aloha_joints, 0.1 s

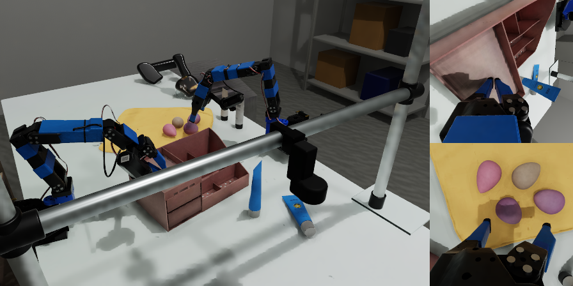R joints 50 15 0 53 -88, 205 -132 87, 26 26 -93, 68 -73 -1, 62. L joints 4 -22 30 42 1, -51 67 115, -13 -63 -76, -18 -74 65, 7. Camera -674 271 554, 76 -41 -51, -47 -88 0
[0.073, -0.389, 0.518, 0.737, 0.023, 0.06, 0.881, 0.270, -0.008, 0.931, -1.536, 0.55]

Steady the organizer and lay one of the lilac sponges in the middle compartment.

[0.077, -0.375, 0.511, 0.750, 0.036, 0.05, 0.902, 0.427, -0.233, 1.008, -1.693, 0.54]
